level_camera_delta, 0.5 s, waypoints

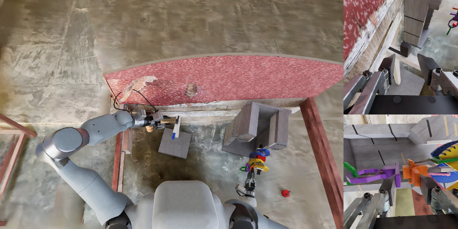R 480 1244 186, 23 1 97, -1 -100 1, 38. L -8 1080 436, 79 57 22, 27 0 -96, 38. Camera 1549, 0 91 40, 100 0 0

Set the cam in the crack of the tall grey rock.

R509503525503499500496 L500500500500500500499
